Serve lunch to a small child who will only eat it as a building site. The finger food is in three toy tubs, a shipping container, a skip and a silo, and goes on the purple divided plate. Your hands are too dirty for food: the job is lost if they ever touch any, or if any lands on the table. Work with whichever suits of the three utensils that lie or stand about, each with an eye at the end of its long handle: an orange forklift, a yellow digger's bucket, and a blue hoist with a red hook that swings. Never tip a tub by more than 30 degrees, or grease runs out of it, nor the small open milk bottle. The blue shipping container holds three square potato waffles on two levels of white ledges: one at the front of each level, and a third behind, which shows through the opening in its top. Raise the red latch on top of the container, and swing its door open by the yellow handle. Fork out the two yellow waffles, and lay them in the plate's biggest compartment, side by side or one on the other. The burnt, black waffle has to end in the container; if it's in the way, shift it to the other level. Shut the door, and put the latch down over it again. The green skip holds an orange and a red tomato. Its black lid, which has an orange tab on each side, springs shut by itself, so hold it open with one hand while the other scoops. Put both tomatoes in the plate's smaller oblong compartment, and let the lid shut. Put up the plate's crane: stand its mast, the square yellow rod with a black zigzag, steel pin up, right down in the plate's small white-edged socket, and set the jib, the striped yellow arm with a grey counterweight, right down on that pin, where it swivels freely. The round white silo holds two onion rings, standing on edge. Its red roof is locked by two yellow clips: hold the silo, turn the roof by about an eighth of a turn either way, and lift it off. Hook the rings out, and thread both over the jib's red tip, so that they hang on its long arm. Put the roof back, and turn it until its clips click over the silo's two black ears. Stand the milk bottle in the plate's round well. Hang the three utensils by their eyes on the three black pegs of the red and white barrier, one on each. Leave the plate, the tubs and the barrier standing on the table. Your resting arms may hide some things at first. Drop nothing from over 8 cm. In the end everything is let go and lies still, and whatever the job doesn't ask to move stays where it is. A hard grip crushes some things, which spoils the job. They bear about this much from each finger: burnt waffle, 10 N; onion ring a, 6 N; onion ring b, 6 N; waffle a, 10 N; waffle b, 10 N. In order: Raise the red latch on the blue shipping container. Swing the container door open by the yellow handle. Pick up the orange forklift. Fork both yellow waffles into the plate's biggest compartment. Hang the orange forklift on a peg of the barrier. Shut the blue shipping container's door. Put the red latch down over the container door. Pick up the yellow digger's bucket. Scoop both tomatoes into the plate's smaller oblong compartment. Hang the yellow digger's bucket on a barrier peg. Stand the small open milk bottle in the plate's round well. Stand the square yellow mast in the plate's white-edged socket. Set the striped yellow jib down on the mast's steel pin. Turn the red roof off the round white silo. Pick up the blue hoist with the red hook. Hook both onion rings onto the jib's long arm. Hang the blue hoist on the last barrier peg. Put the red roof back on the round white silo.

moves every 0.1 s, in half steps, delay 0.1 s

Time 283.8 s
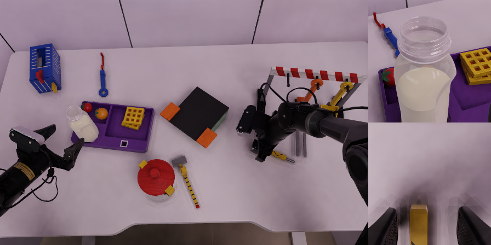C564 R545710331481597512548499588024 L420683334542541581589499455082

R504510489496500498476
R504510489496500498489
R504510489497500500489
R504510489497500500490
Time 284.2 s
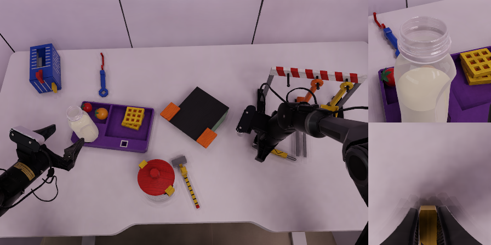C564 R545710331480597512548499588011 L420683334542541581589499455082

R504510489
R504510489
R505510488
R504510489
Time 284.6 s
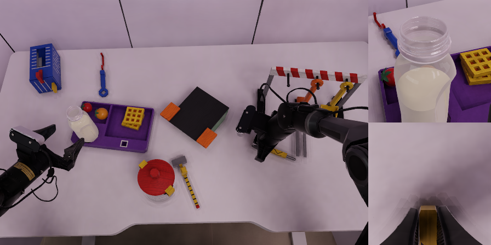C564 R545709331480597512547499588011 L420683334542541581589499455082

R504510489
R504510489
R505510488
R504508489
R504480489
R504452489
R487436498498512504490
R470428511501522510490
R450430528506532516490
R440432534507538520490
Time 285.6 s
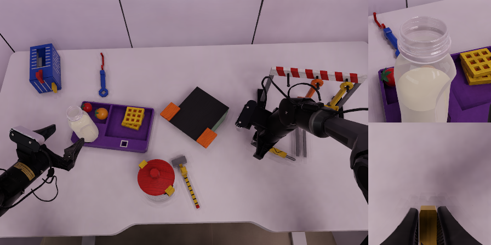C564 R540699332477596515557502582011 L420683334542541581589499455082

R456452525503530516490
R453452525503530519490
R446446529503534521490
R437436534502540527490
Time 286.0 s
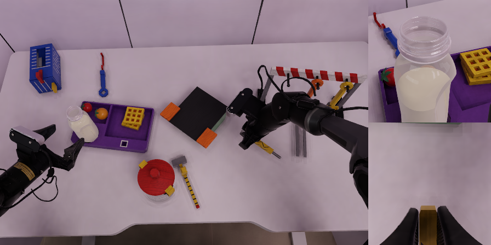C564 R533695335472594519569506572011 L420683334542541581589499455082

R432432538502542530490
R432432538501542531490
R432430538501542534490
R432430538499542535490
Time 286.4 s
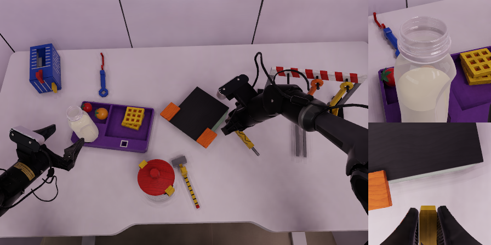C564 R521686340463589526582518555011 L420683334542541581589499455082

R434432540498540534490
R434432540496540535490
R435436538495538537490
R435440538492538536490
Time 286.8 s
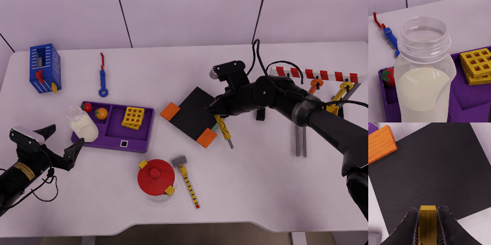C564 R510677345454582534587535535011 L420683334542541581589499455082

R435440538490536538490
R434440537488536537490
R435440535488534537490
R437440534486532539490
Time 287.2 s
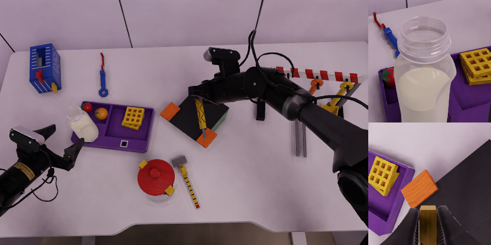C564 R499668351446575538583553515011 L420683334542541581589499455082

R438438536487532540490
R438438536487530540490
R438438536485530540490
R437438534485528540490 L504472502507500508492
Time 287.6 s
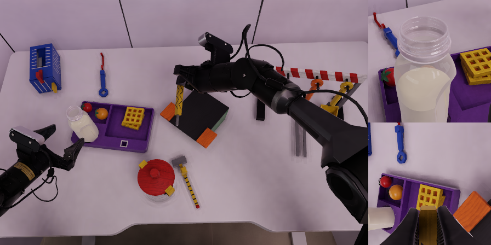C564 R489660356438566542571570496011 L420683334542541581589499455082

R438438533483528541490 L508442503516500512492
R446442529485524537490 L517426507520496514485
R451446527485520534490 L529426509519494510485
R457450524488518532490 L533434508515492505490
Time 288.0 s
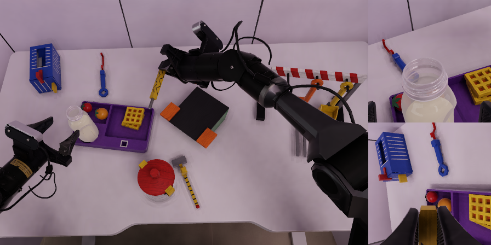C564 R480652361432557546555581479011 L422670336539533586589513455062

R459452523489516530490 L538440510511492498485
R459452523489514530490 L540442513509490489487
R460452521488514529490 L542444514507490486494
R460450521488514532490 L544444517507490481494
